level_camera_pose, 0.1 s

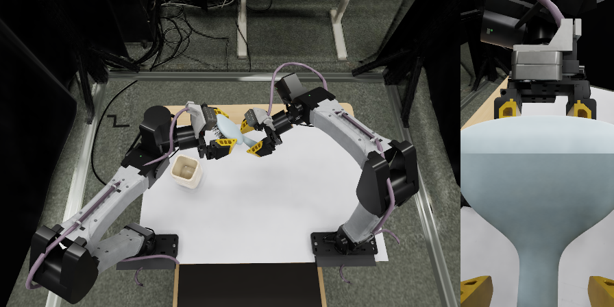R 39 695 314, -84 45 -30, -30 7 95, 60. L -14 609 308, 95 15 28, 30 -9 -95, 70. Camera 900, -1 93 37, 100 1 0
R510674329416545470470507595060 L497652327595515528530491405070

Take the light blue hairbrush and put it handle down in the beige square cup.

R510674329416545470470507595061 L497652327595515528530491405029
